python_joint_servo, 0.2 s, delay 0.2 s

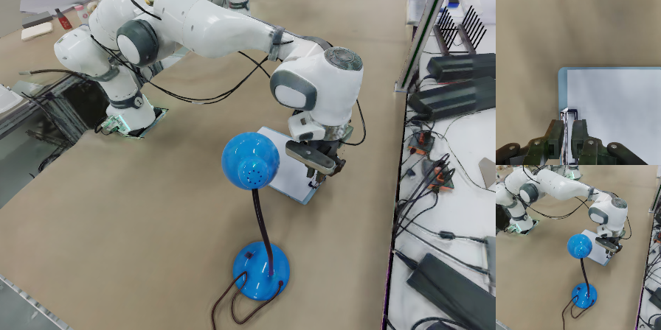R joints -4 65 -5 -44 5 107 97, 778 -77 53, -6 2 -100, -97 22 6, 9. Camera 851 -542 648, -35 55 -75, 90 42 -12
arm.servo_j([-0.062, 1.142, -0.088, -0.775, 0.080, 1.861, 1.685])
arm.gripper.move(0.009)

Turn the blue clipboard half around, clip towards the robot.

arm.servo_j([-0.063, 1.150, -0.090, -0.831, 0.088, 1.929, 1.686])
arm.gripper.move(0.046)
